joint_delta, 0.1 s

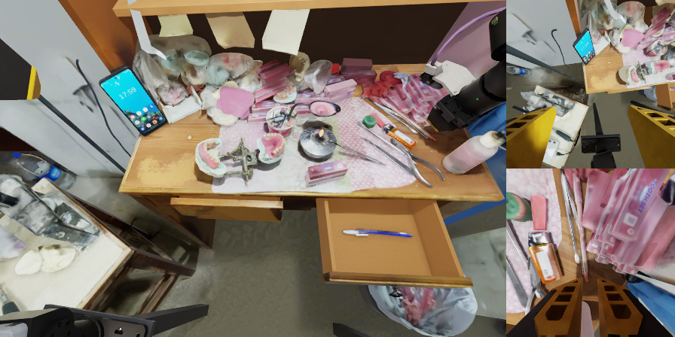R joints -3 124 99 -48 -1 -40, 485 -334 212, 30 0 -96, 57 -80 18, 15. L joints 12 78 97 -83 7 12, 279 347 454, 46 -2 -89, -4 -100 0, 93. Camera 108 12 612, 48 11 -87, 12 -99 -6

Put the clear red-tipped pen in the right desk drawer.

R506534503499502501499
